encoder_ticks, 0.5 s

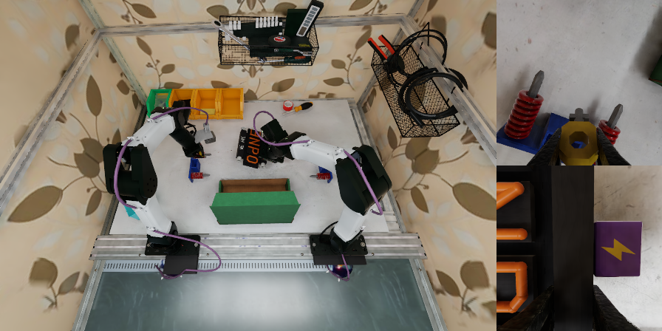R joints 35 104 69 -27 -1 46, 353 -49 88, 38 30 -87, -10 -93 -36, 24. L joints -7 106 83 -65 17 58, 346 219 118, 2 -29 -96, -90 -42 11, 23. Camera -114 -4 840, 49 3 -87, 0 -100 -4
2452,3230,2839,1742,2036,2569,24,1974,3254,2998,1312,2246,2705,23

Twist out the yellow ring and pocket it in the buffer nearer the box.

2538,3418,3091,1436,2252,2842,0,1960,3253,2951,1325,2051,2968,17
